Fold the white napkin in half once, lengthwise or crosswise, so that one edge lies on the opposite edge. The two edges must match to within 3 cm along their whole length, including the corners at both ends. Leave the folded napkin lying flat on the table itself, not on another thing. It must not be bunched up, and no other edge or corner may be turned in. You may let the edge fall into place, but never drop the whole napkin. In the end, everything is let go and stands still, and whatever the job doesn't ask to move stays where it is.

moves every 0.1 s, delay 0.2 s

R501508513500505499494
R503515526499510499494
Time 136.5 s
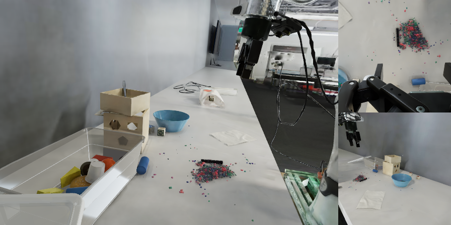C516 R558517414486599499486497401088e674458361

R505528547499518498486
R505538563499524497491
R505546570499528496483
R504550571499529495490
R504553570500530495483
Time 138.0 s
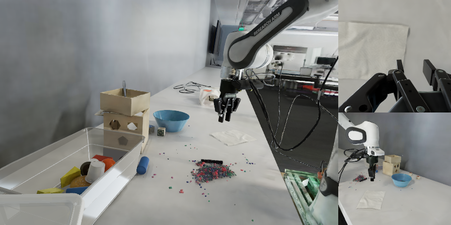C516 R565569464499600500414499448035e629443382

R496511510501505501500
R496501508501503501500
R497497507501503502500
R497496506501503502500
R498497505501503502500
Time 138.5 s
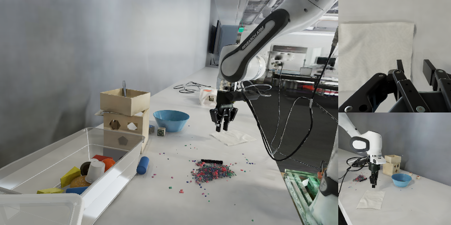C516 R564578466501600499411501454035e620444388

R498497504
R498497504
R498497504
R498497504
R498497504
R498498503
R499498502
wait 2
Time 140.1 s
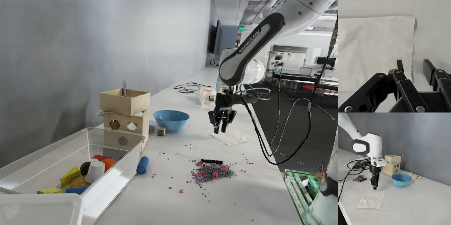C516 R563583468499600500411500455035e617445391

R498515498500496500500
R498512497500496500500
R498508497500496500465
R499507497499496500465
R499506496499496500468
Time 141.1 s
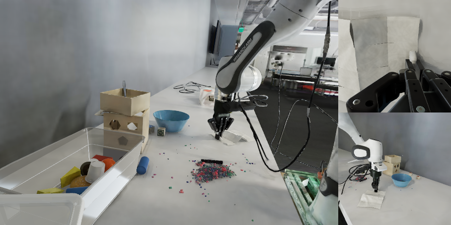C516 R563589469500600501411500453009e612447394

R501507495499497499492
R501507495499497499492
R501507495499497499492
R501507495499497499492
R501495495
R500483495
R497460493
R495437492
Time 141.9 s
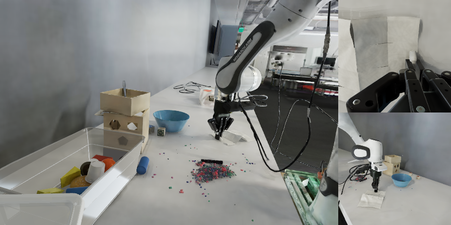C516 R563589469500600501412500452009e612447393

R491416492
R490404492
R492401491
R494403491501503500492
R503414495501503499492
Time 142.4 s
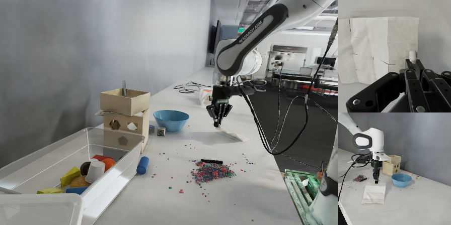C516 R558571467500600499414499449009e621444387

R511424500502503499492
R528448511502504498492
R543467519502504497492
R556492527501504497492
R563510531500503498492
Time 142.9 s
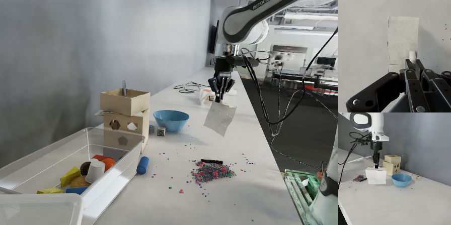C516 R558546466498600499414498449009e633443379

R563524529
R559534529
R551542527
R545547526503500498492
R538549523503500498492
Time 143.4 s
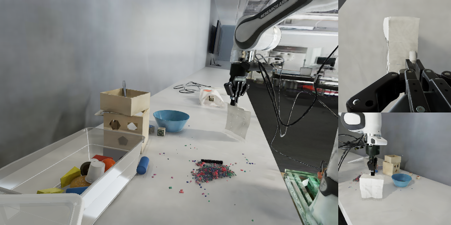C516 R578553476498600498413498451009e635443381

R532549521
R523543516
R516537513
R509521510
R506508508
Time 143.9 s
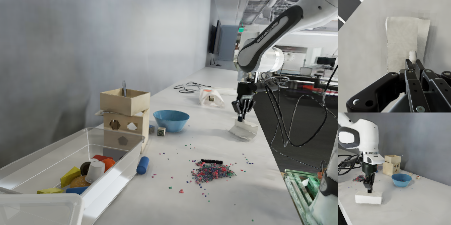C516 R590573482501600499413500451009e628444388

R503498507
R502493506
R502492506
R502492506
R502492506
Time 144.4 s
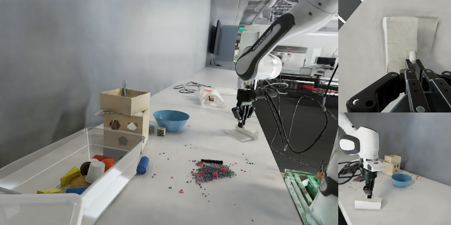C516 R591578482502600499413501450009e624445392

R502492506
R502492506
R502492505
R501493503
R500494501
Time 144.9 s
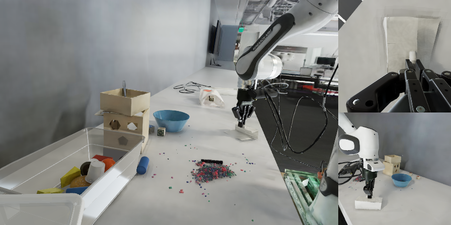C516 R592578483501600500413501451009e624445392

R500496499
R500497498
R500498498
R500499498
R501499498
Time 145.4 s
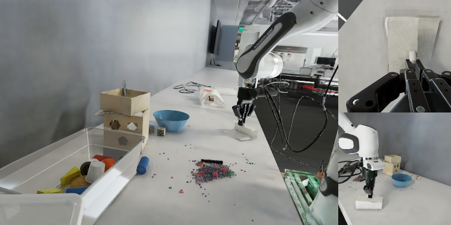C516 R592576484500600501413500451009e624445391

R501499498
R501499498
R500499497
R500499497
R500499497
R500500497
R500500497
R501500497
R494504493
R487508490
R480515486
R475522483
R475529485
R478534487
R485532492
R489528495
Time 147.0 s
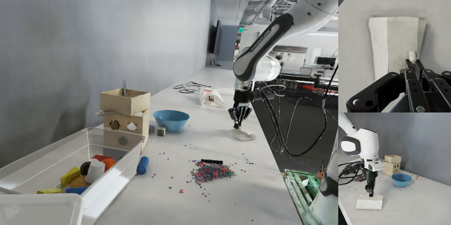C516 R585580480498600500414499449009e622445392

R493520498500502498516
R495513499500502499516
R496509500501501499516
R496506500501501499506
R496506500
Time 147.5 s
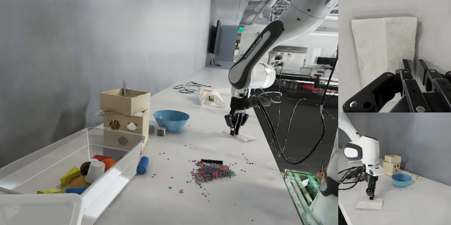C516 R583587478499600499413499450022e617446395

R496506499
R496506499
R496506499
R496506499
R496506499
R497506499
R498491500500501499509
R499476500500501499509
R500455501500501500535
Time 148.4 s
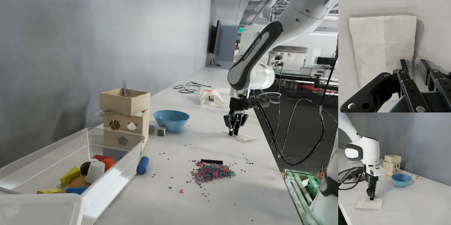C516 R582588478500600500413500450026e617446394

R501437499499501500528
R503428496499501500540
R505427495499500500540
R507439494499500500532
R509452494498500499523
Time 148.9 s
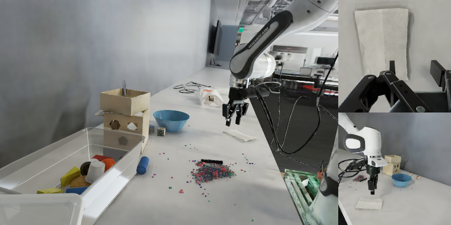C516 R580574480500600501413500451060e624444390

R510470495498501498513
R510483496
R510490497499501497500
R510493497499500497500
R510493497499500497500
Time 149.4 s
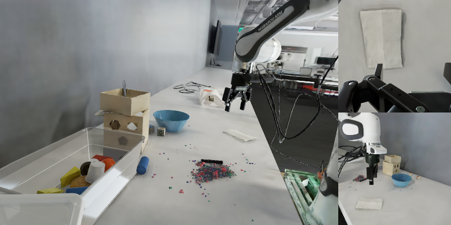C516 R579561479497600501413498451088e632443384

R510493497499500497500
R510493497499500497500
R510493497499501497500
R510493497499501497500
R510493497499501497500
R510493497
R511493497
R511493498
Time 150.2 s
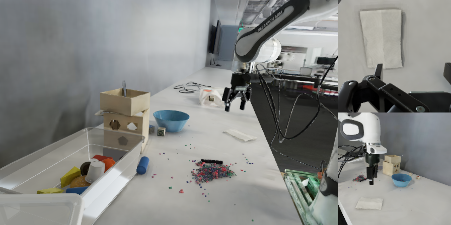C516 R579561479498600501413499451088e632443383

R511493498
R510493497
R510493497
R510493497
R510493497
R510493497
R508493498
R505493499
R503495500
R501497500
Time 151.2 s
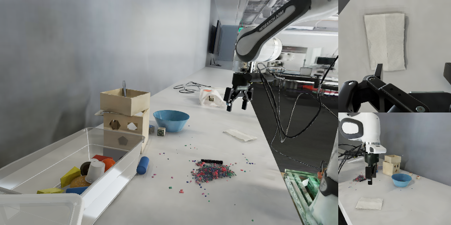C516 R581561478500600500413500451088e633443383

hold
hold
hold
hold
hold
hold
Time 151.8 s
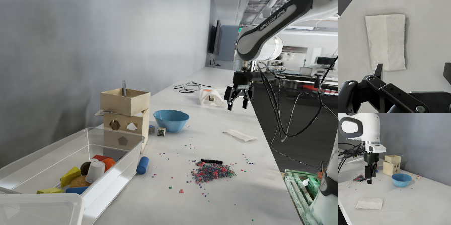C516 R582560478500600500413500451088e633443382

hold
hold
hold
hold
hold
